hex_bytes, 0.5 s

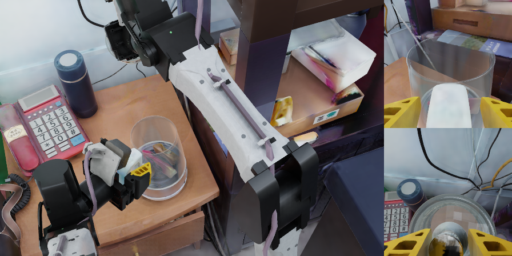R -116 577 593, -35 60 71, 89 -1 45, 31. L -112 757 428, 61 22 76, 78 -1 -62, 52. Camera 916, 0 83 55, 100 0 0

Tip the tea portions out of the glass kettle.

7F77F97FD8088087F9FFF80080080080080080072F
